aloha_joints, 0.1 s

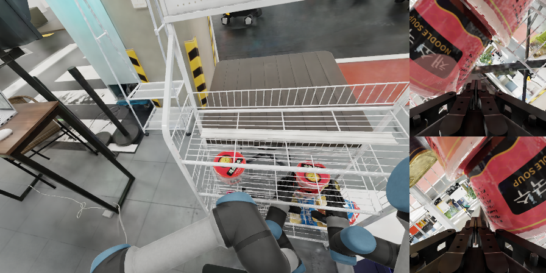R joints -194 -36 128 -93 81 40, 601 -326 559, 100 -9 1, 6 77 64, 2. L joints -239 -3 71 -250 -52 -221, 632 -161 558, 93 -36 2, 28 68 -67, 1. Camera 183 32 1400, 60 26 -75, 18 -97 -19
[-4.179, -0.052, 1.245, -4.361, -0.905, -3.860, 0.01, -3.393, -0.631, 2.234, -1.615, 1.409, 0.692, 0.02]

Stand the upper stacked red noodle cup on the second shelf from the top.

[-4.186, -0.046, 1.224, -4.347, -0.899, -3.862, 0.01, -3.370, -0.635, 2.223, -1.604, 1.431, 0.690, 0.02]
